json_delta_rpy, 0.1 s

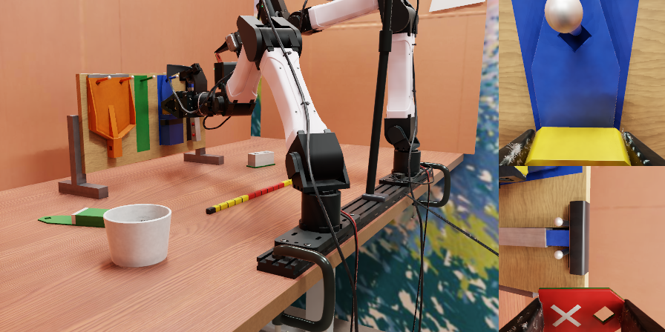R 504 -190 306, 87 32 -37, 39 2 92, 50. L 563 -45 190, 100 4 -4, 4 -100 -2, 52. Camera -320 965 277, 53 -83 -19, -84 -54 0

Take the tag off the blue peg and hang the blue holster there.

{"right": {"position": {"x": -1.8, "y": 1.5, "z": 1.1}, "rotation": {"roll": 0.4, "pitch": 0.1, "yaw": 0.2}, "grip": 0.40}, "left": {"position": {"x": 0.1, "y": -0.2, "z": 0.4}, "grip": 0.17}}
